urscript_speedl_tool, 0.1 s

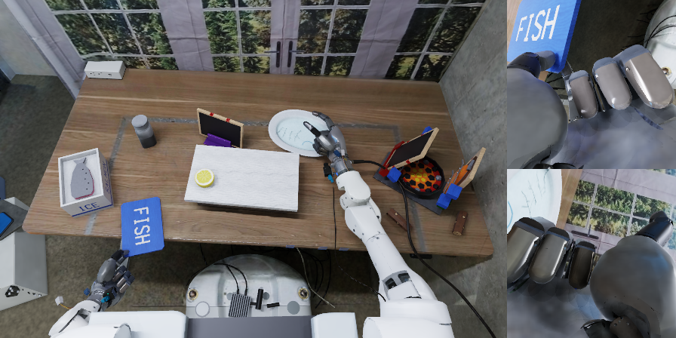R 188 850 668, -87 -9 48, -37 -53 -76, 95, tips -71 -105 234, -75 -221 233, -25 -143 134, -4 -144 128, 9 -151 122. L -369 982 281, 54 10 84, -4 100 -9, 4, tips -74 152 217, -73 163 217, -40 140 131, -21 144 128, -4 149 121. Camera 986, 1 86 50, 100 -1 0

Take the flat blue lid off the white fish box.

speedl(in_tool([0.000, 0.000, 0.000, 0.00, 0.00, 0.00]), a=5) # right
rq_move(0) # right
set_thumb([0.000, 0.000, 0.000]) # right
set_index([0.000, 0.000, 0.000]) # right
set_middle([0.000, 0.000, 0.000]) # right
set_ring([0.000, 0.000, 0.000]) # right
set_little([0.000, 0.000, 0.000]) # right
speedl(in_tool([0.002, 0.005, -0.001, 0.00, 0.00, 0.00]), a=5) # left
rq_move(255) # left
set_thumb([0.000, 0.000, 0.000]) # left
set_index([0.000, 0.000, 0.000]) # left
set_middle([0.000, 0.000, 0.000]) # left
set_ring([0.000, 0.000, 0.000]) # left
set_little([0.000, 0.000, 0.000]) # left
